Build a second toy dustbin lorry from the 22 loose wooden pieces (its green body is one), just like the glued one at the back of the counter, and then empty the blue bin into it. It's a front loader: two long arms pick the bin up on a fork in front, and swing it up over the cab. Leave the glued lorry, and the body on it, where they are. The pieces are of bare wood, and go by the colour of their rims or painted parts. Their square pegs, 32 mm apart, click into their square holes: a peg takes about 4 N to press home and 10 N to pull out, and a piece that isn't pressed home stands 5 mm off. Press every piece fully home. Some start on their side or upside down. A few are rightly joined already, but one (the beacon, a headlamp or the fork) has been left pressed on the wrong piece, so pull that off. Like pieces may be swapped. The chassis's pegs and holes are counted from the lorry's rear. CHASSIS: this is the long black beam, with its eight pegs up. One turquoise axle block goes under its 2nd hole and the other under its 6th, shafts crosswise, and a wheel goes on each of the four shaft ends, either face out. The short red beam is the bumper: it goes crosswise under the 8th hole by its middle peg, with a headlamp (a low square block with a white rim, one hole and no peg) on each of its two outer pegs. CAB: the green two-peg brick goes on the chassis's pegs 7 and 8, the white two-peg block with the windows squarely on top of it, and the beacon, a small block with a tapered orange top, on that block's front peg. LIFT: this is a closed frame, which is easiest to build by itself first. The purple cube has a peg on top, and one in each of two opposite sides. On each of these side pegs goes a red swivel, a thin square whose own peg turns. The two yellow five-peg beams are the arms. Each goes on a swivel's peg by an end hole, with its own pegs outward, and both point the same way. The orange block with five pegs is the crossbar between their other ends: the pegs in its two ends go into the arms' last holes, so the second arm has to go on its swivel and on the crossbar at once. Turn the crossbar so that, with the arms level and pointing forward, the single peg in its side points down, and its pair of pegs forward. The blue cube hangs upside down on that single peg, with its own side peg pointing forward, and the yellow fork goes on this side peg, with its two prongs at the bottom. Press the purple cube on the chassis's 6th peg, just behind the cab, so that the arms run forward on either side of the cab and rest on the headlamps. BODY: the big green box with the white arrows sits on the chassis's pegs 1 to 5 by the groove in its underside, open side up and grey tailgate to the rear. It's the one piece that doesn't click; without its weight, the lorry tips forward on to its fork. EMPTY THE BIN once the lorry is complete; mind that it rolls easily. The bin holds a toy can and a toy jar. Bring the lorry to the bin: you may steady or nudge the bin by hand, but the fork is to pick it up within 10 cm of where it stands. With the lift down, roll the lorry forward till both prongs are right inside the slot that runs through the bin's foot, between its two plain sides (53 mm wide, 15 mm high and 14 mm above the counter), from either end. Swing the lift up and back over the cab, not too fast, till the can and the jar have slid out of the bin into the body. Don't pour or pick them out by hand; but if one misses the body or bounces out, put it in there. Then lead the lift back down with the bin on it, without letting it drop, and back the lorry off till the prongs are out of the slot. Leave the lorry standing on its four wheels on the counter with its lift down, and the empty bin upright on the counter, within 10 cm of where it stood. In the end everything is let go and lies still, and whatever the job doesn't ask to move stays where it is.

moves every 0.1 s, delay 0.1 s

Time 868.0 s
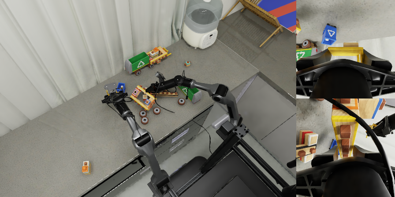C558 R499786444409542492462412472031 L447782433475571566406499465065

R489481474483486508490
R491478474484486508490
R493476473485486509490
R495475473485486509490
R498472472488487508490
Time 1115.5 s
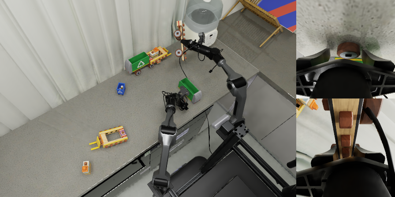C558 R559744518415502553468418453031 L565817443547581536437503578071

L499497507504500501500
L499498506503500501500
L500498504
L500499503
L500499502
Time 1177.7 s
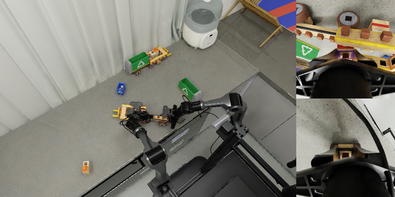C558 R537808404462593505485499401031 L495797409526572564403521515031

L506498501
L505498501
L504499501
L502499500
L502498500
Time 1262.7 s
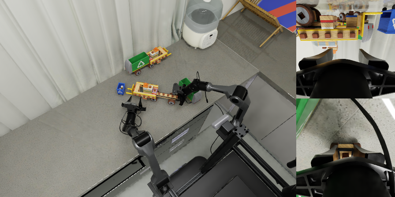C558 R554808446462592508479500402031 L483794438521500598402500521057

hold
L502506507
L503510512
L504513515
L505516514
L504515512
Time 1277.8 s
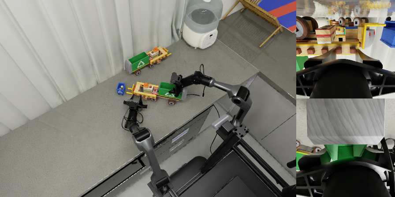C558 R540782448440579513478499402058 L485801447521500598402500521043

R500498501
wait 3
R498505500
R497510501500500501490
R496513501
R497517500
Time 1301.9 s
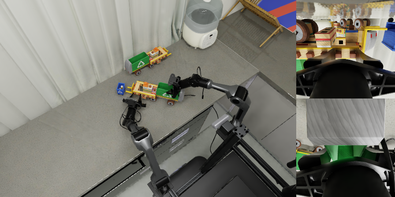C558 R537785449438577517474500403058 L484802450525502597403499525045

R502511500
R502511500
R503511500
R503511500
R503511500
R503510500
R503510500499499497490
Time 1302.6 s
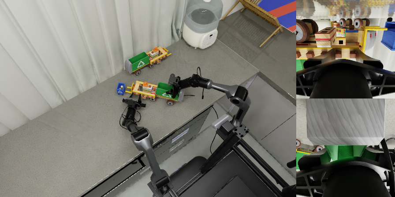C558 R536786449437576517474500404058 L484802450525502597403499525045

R503510500499499497490 L502501500
R503509500499499497490 L502501500
R503508501 L502501500
R503508501 L502501500
R503508501
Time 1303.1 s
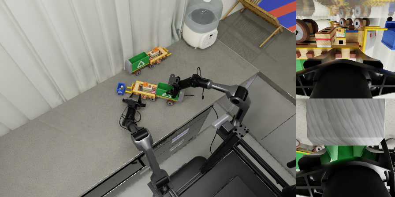C558 R536786449437576516474500403058 L484801450525502597403499525045

R503507501
R503507501
R503507500
R502507500
R502506500
R502506501
R502505501
R502505500
R502505501
R502505501
R502505501
R502505500
R502505500
R502505501
R503502499500500499490
R504499498500501500490
R504499497500500500490
R504500497500498500490
R504500497500497499490
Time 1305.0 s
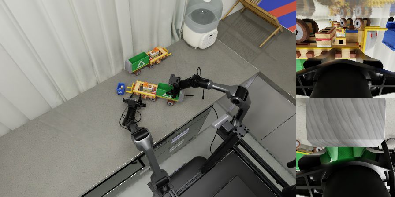C558 R537786449437576516475500403058 L484802450525502597403499525045

R503500497500497499490
R503500498499499499490
R503501500499502498490
R503500501499503498490
R503500501499505498490
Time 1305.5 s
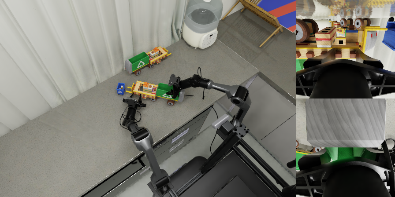C558 R537786449437576516474499403058 L485802450526502597403499526045

R503500500500504498490
R503500502499505499490 L498500500
R502501501499503498490 L498499500
R502503501498501498490 L498499500
R501504500498500498490 L498499500
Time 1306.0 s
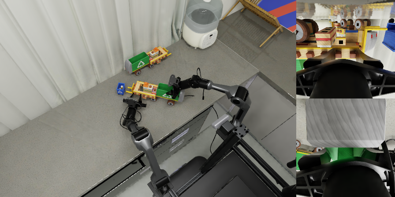C558 R537786448438576518474501403058 L485802450525502597403500525045

R501504500498499498490 L498499500
R501506500498499497490 L498499500
R501508501498500497490
R501507500498501497490
R502506500
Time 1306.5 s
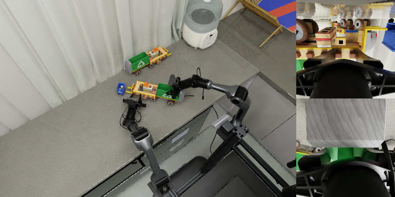C558 R536786448438577517475500403058 L484802450525502597403500525045

R502506500498501498490
R503507500498501498490
R503507500498501498490
R503507500498501498490
R502506500
R503506500
R503506500498501498490
R503506500498501498490
R503506500
R503506500498501498490
R503506500
R503506500498501498490
R503506500498501498490
R503506500498501498520
R503506500498501498520
R503506500498501498517
R499491497
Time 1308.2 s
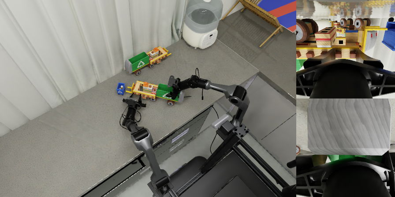C558 R538793449443581515474499404077 L484802450525502597403499525045

R496482497502500504500
R496482498502500504500
R495483498502499504500
R496488498501499503500
R498493499
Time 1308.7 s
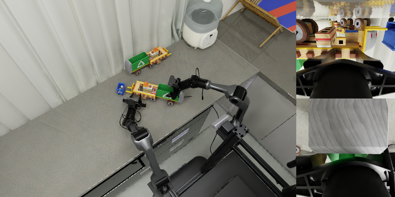C558 R538790449441579516474500404077 L484802450525502597403499525045

R499498499
hold
hold
hold
hold
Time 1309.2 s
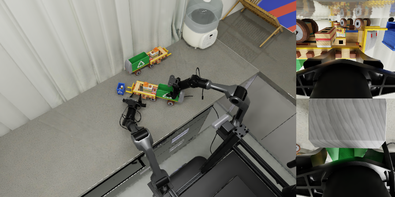C558 R537789449441579516474500403077 L484802450525502597403499525045

hold
R504490498 L500501500
R509481497 L500503500
R512473496 L500504500
R513471497 L500505500
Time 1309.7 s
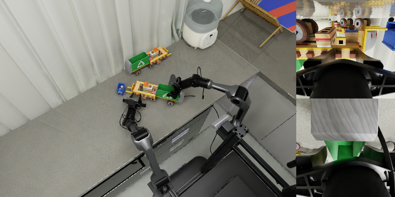C558 R539782447440578515475500403077 L484802450525502597403500525045

R521472501500506499500 L500506500
R529473504499512499500 L500507500
R525483506499511499500 L500506500
R530490510500513499500 L500505500
R536496513501514499500 L500505500
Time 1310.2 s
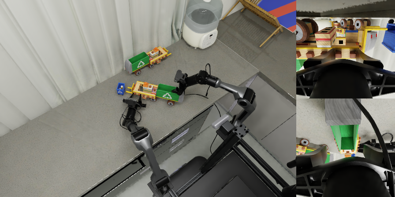C558 R547772447440577520466499406077 L484802450526501597403501526045

R541501514500515498500 L500505500
R544505515500516498500 L500504499
R545508516500516498500 L500504498500498501490
R542509515500514497500 L500504497500497501490
R542509516500514497500 L501504496499496501490
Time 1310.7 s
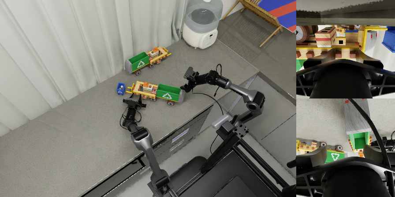C558 R564769451444576533448499415077 L484803449525500597403501525045

R543511516500514497500 L501503496499495501490
R545512517500515497500 L501503496499495501490
R546513517500515497500 L501503495498495501490
R546514517499515497500 L501503495498495501490
R546514517499515496500 L501503495498495501490
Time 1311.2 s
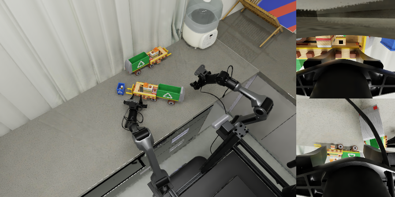C558 R582767455450575544433498426077 L485803448519499598402501519045

R545515518499514496500 L500503496498496501490
R545516518499514496500 L500503498498497501490
R546516517499515496500 L500503498
R545516517498514497500 L499503499498500502490
R545517517498514497500 L499503500
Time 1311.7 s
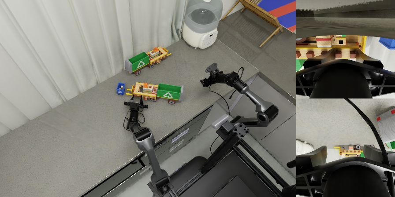C558 R600768460459573554419499441077 L485803447516499599401501516045

R544517516498514497500 L499502501
R529517512498510497500 L499502501
R528516513498510497500 L499502501
R529516514497510498500 L499502501
R530515515498511498500 L499502501
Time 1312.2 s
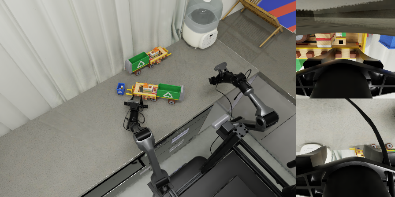C558 R616769464470573561410499456077 L485803447516500599401501516045

R526515514498510498500 L499503500
R519515512498507498500 L499503500
R516514512497507498500 L499503500
R514514511497507498500 L499502500
R513514511497508499500 L499503500
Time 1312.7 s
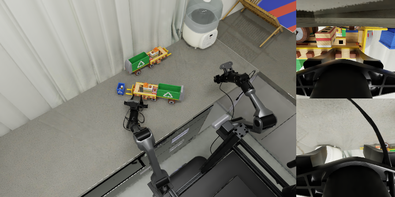C558 R622769465475573564407499464077 L485803447517500599401500517045

R513514511497508498500 L500503499
R514515511498507498500 L500503499
R513515510498507498500 L500503499
R513515510498507498500 L500502500
R511514510497506498500 L500502500
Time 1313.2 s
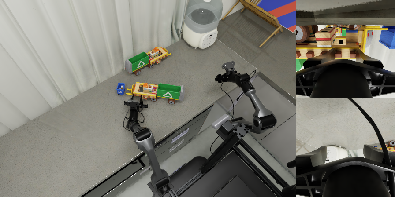C558 R626770466479572566404498472077 L485802447517500599401500517045

R508513509497504498500 L500502499
R506513509497502497500 L500502500
R505513508497502497500 L500502500
R505513508497501497500 L500502500
R504513508497501497500 L500502500
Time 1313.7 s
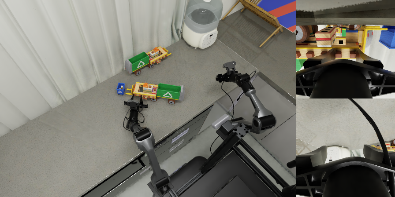C558 R627770467481572566403498474077 L485802447517500599401500517045

R503513508497501497500
R502510505498501498500
R501506503
R500502501
hold
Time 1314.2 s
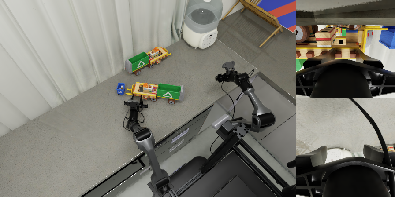C558 R628773469483574565403500475077 L485802447517500599401500517045

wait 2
L499501501500502500490
L497501503500503500490
L497501503500503500490
L497502502
L498502500
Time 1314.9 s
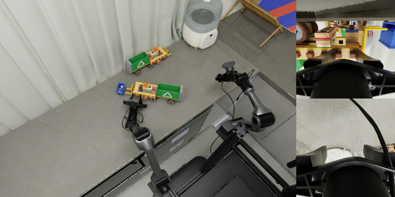C558 R628773469483574565403500475077 L484802448518500598402499518045

L499502499500500499490
L500502499
L501502499
L501502499
L501502499
L501502499
L501502499
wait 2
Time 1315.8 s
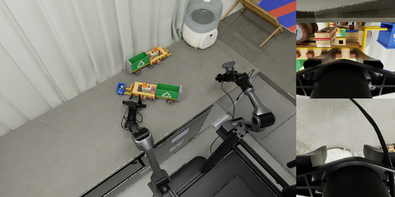C558 R628773469483574565403500475077 L483802448518500598402500518045

hold
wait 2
L495500501
L489500502
L485499503
L482499504
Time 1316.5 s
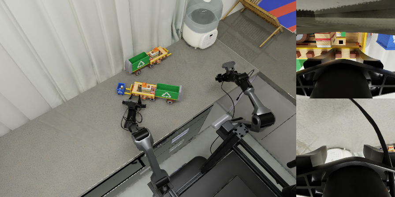C558 R628773469483574565403500475077 L481803448519499598402501519045

L480499504
L481499504
L486499504
L488499504
L489499504
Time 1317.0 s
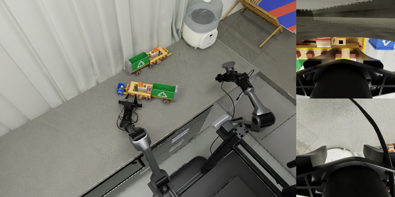C558 R628773469483574565403500475077 L475803449519499598402501519045

L489499504
L491499503
L489499503
L488499503
L488499503
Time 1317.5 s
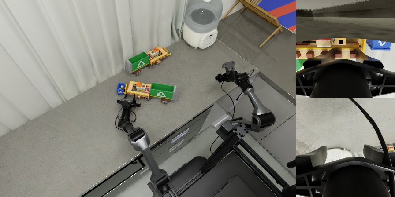C558 R628773469483574565403500475077 L473803450520499598402501520045

L490499503
L492499503498498501490
L494499502498498501490
L494499502
L494499502
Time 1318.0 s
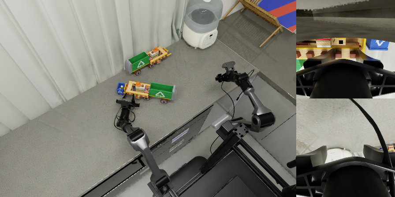C558 R628773469483574565403500475077 L472803450520499598402501520045

L494499502
L495499502
L496499501
L497499501
L497500501
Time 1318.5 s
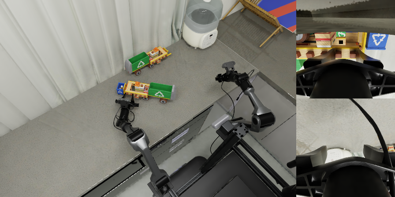C558 R628773469483574565403500475077 L470803450519500598402501519045

hold
hold
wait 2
L500497500501500503490
L501495500501499505490
L501492500502499509490
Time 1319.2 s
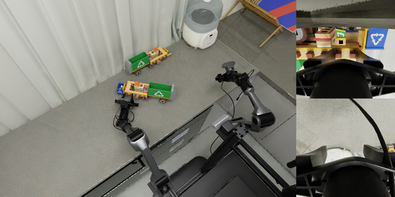C558 R628773469483574565403500475077 L470802450518500598402500518045

L502490500503500511490
L503488500503500514490
L504485499504500516490
L506481499505500520490
L509479499505500523490
